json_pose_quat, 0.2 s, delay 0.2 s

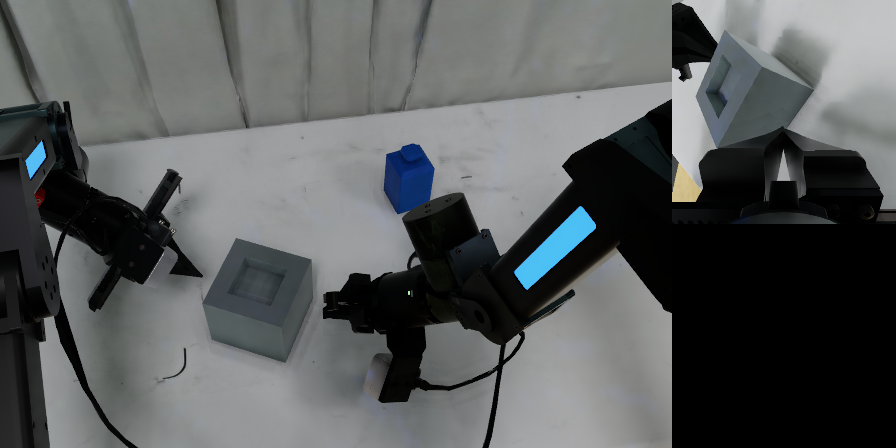R 366 12 54, 34 69 -64, 23 -72 -65, 0. L 442 161 53, -21 -73 -65, 59 -62 51, 0. Camera -63 70 783, 60 -9 -80, -14 -99 0
{"right": {"position": [0.366, 0.012, 0.054], "rotation": [0.370, -0.905, -0.041, -0.204], "gripper": 0.000}, "left": {"position": [0.442, 0.161, 0.053], "rotation": [0.357, 0.873, 0.249, -0.222], "gripper": 0.000}}

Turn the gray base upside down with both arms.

{"right": {"position": [0.374, 0.027, 0.041], "rotation": [0.370, -0.905, -0.040, -0.204]}, "left": {"position": [0.434, 0.145, 0.039], "rotation": [0.356, 0.873, 0.248, -0.222]}}
